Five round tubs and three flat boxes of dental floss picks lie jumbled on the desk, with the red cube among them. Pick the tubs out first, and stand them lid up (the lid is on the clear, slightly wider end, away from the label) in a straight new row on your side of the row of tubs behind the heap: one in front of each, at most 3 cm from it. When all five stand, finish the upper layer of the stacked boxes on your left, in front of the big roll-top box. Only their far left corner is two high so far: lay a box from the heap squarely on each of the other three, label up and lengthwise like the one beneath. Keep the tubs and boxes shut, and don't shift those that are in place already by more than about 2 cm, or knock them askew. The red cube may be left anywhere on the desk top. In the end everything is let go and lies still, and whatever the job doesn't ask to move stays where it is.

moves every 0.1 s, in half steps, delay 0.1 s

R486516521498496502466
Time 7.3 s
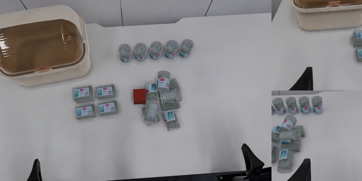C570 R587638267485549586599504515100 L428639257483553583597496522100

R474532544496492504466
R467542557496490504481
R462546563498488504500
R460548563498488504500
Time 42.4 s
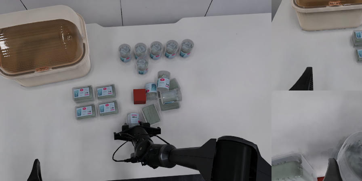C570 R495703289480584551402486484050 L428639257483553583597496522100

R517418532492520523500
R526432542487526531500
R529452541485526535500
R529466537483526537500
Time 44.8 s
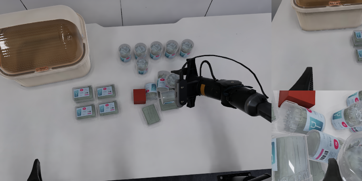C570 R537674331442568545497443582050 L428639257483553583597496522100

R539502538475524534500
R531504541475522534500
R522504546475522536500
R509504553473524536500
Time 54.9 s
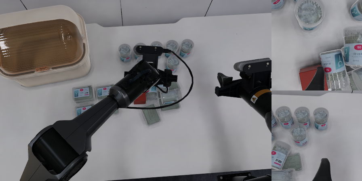C570 R577645319485563576598502518065 L521672330515592537599486495077

R502512480492500501500 L534530507
R505508490 L530530507496500500500
R507506493 L524526504
R507506493 L520522504
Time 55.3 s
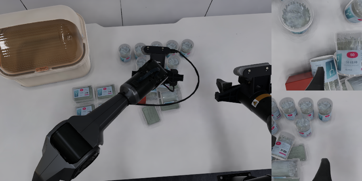C570 R576646316483566573598504519065 L526677332515592536599486495077

R507506495 L518516502498500498500
R505504494 L516514499
R502504496 L516512499
L520510502
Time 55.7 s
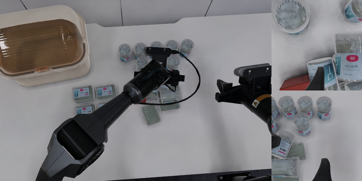C570 R576647315484567573598504519065 L528681333515592535599486495077

L522510504498502498500
L516506501
L510502497
L505502494
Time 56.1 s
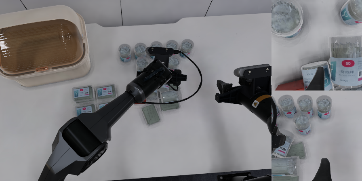C570 R576647315484567572598504519065 L530682334516592535599485495077

L502500496
L502500496
L502500496
L502502496
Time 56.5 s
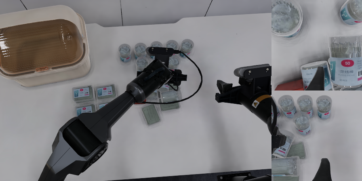C570 R576647315484567572598504518065 L530682334516592535599485495077

L502502496
hold
hold
hold
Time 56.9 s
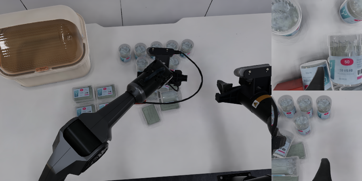C570 R577647315484567572598504519065 L530682333516593534599485495077

hold
hold
L505526508500500500489
L511546517500498500489
L512558521500498498495
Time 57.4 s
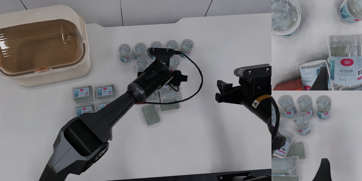C570 R577647315484567573598504519065 L531686334515593534599486495066

L508540519
L506528519
L506522521
L504522520
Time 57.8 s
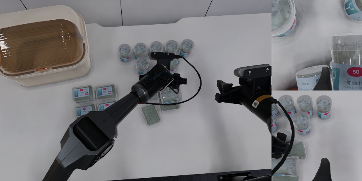C570 R577647315484567573598504519065 L532693334515593533599486494066

L502522518
L500518518
L500514518
L500512518
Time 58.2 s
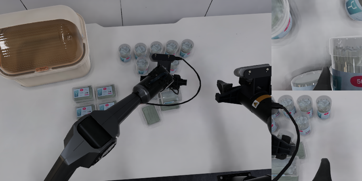C570 R577647315484567573598504519065 L533697335515593533599486494066

L500512518
L500512518
L499506516
L497502514
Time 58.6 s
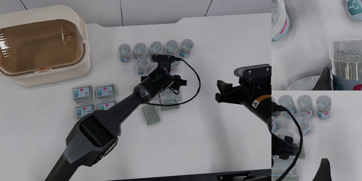C570 R577647315484567573598504519065 L534699336516593533599486494066

L495498514
L495498514
L495498514
L495498512
L497498510
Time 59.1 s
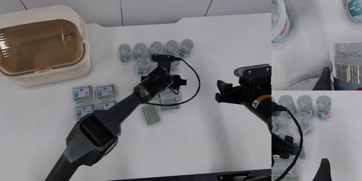C570 R577647315484567573598504519065 L534699336516593533599485494066

L497498506
hold
hold
hold
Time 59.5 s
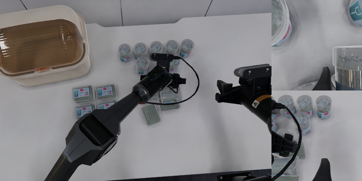C570 R577647315484567573598504519065 L534699338516593534599485495066

hold
R500500500500500500507 L500500500500500500495
R500500500500500500507 L500500500500500502495
L500500500500500502490
L500500500500500500490
L498502500500500502490
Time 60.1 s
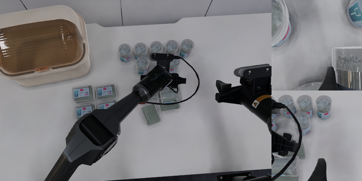C570 R577647315484567573598504519071 L534699338517592534599484495056

L498502498500502502490
L498502498500500502490
L498502500500500502490
L498502500500500502495
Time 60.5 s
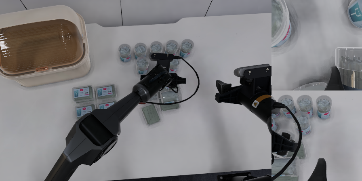C570 R577647315484567573598504519071 L534699338517592534599484495049

L498502500500500502495
L498476500500502500495
L498452500500502500505
L488426503508508501500
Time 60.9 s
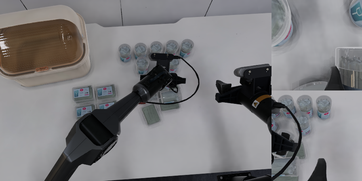C570 R577647315484567573598504519071 L533699338515593534599486495049

L481402508518516500500
L485414509518516498500
L477432510526522498500
L469448505530528501500
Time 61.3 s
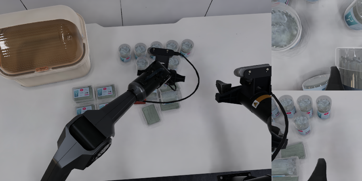C570 R577647315484567572598504519071 L530688337516591537598488488049

R470500501493490505500 L466452497534532501500
R440500503489482513500 L468448495534532499500
R431498504487480515500 L478450496530526497500
R419498505484476521500 L479448492528526496500
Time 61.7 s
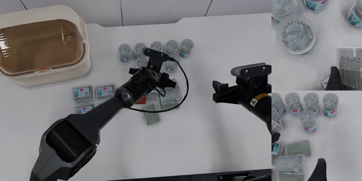C570 R571647315476569569597509524071 L523683335521585548595494469049

R411498506482474522500 L475448488530528497500
R421498505484476519500 L479452488526526496500
R417498503484474521500 L477452486528528496500
R413498502482472522500 L471452483530530497500
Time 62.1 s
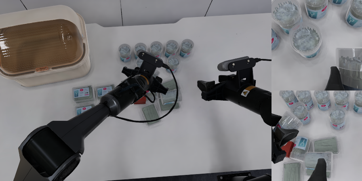C570 R559648317461571558591521535071 L518678332528579554590498456049

R423496503484476519500 L477456484526526496500
R420496501484474521500 L476454482527526494500
R414498500484472523500 L470450477531530495500
R428498500486476521500 L478456482527526494500
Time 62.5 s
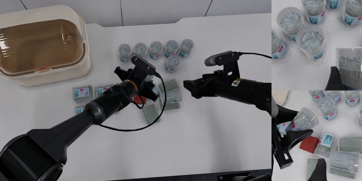C570 R547649318446571545583535544071 L512674328537572559582505443049

R422496499486474523500 L474454480528526496500
R414496500486472525500 L468450473530530497500
R428496500488476521500 L476456476524526496500
R424496497488474525500 L474456472525526494500
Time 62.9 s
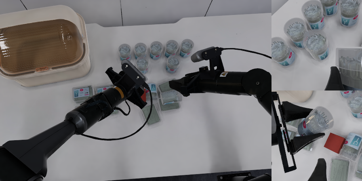C570 R535650318433567532572547551071 L505670324545564562573514433049

R416498499486470527500 L471454463529530495500
R430496498490476523500 L479460468525524494500
R428496494488474525500 L475458468527526494500
R428494494488474525500 L473458465527526494500
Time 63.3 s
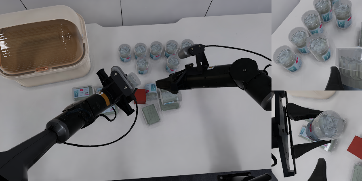C570 R524651319423561519560558556071 L500666319553557563564521426049

R434494496490476523500 L477460466525524494500
R440496495492482519500 L492470477518516496500
R446498495494486518500 L503476488510508495500
R452500496495488514500 L507480493507504495500
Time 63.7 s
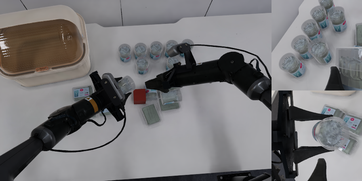C570 R515653319416554508548566558071 L496663315559551562556529423049

R458498496497490512500 L505482494505502494500
R464496497497492512500 L505482494503502494500
R468496497497492510500 L506482497503502494500
R472496498497492510500 L506486497503502494500
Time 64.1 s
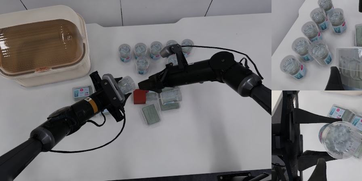C570 R510654319414551504544569558071 L496662314560550562556529423049

R472496498497492510500 L504492496
R472496498499492510500 L502496498
R476494496499494508500
R482492496499496506500
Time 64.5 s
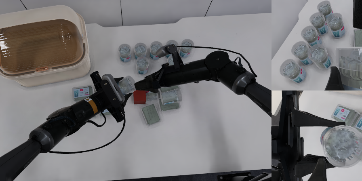C570 R508655319413549502541570558071 L497661314562549562556529422049

R486490497499496506500
R488492499499496506500
R490492499499498506500
R490492499499498506500
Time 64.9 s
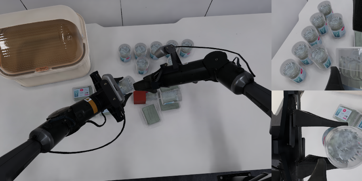C570 R507655319413549502540570559071 L497661314561548562556528422049

R492492499
R494496497
hold
hold
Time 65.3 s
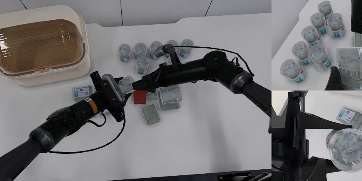C570 R506654319412547501538571559071 L497661314561548562556528422049

hold
hold
R478512498498498500500
R460522496498498502500
R460522498
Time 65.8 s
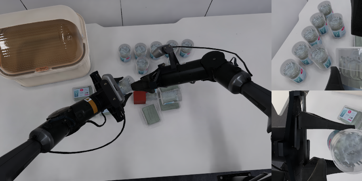C570 R503656318411546498537572558071 L497661314561548562556529422049

R465520505
R471516509
R473514510
R477512510
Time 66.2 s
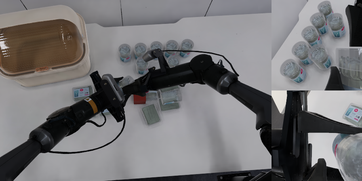C570 R497659317411546497536573558071 L497661314561548562556529422049

R481510510
R483510511
R485508509
R485508509
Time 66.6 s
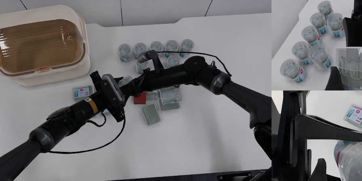C570 R494661317411546498536573558071 L497661314561548562556529422049

R487508509
R491506509
R497504510
R499502510
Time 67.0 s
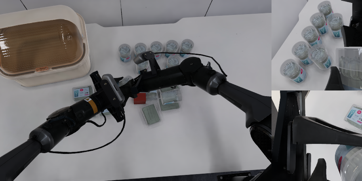C570 R492662317411546498536573558071 L497661314561548562556529422049

R501500508
R501500508
R501500508
R501500506
R502500504
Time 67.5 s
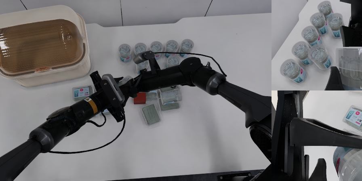C570 R492662318411546499537572558071 L497661314561548562556528422049

hold
hold
hold
R500498500500500502495
R500498500500500502495
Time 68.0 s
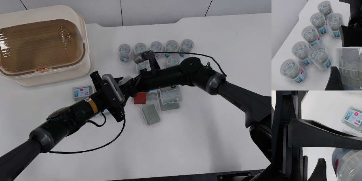C570 R492662318411546499537572559069 L497661314561548562556529422049

R500500500500500500490
R500500500498500500490
R500500500498500500490
R502500500498500500490
